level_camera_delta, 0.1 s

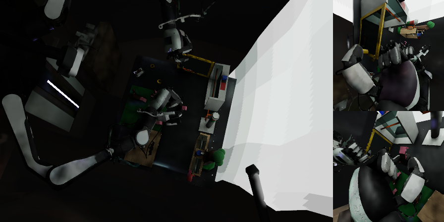R 49 1038 291, 65 76 2, -15 16 -98, 23, tips 20 96 72, 20 48 77, 16 74 8, 35 72 0, 52 73 -14. L 82 1010 535, 27 96 -2, -6 0 -100, 45, tips 32 -104 70, 30 -33 72, 21 -72 11, 36 -69 -3, 50 -67 -14. Camera 1162, 0 97 26, 100 0 0

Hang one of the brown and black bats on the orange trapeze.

R517502495497504491477t500500500 L513500527501502500506t500500500i500499500
